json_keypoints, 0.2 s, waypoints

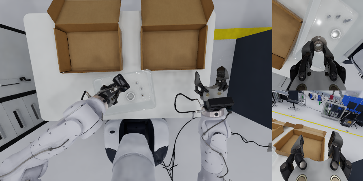R 519 -300 247, 99 15 4, 14 -97 20, 77. L 435 70 118, 19 -28 -94, -83 -56 0, 27. Camera 546 -31 710, -19 0 -98, -3 -100 1
{"right": {"points": [400.6, -317.8, 242.9, 512.6, -252.8, 237.7, 525.9, -347.4, 256.9]}, "left": {"points": [412.7, 104.0, 231.0, 415.4, 56.9, 118.2, 454.8, 83.4, 118.0]}}

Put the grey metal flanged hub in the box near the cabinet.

{"right": {"points": [386.8, -298.3, 247.3, 498.0, -248.3, 229.5, 509.8, -301.1, 242.4]}, "left": {"points": [425.7, 106.0, 241.9, 443.1, 65.8, 129.7, 459.1, 77.7, 129.7]}}
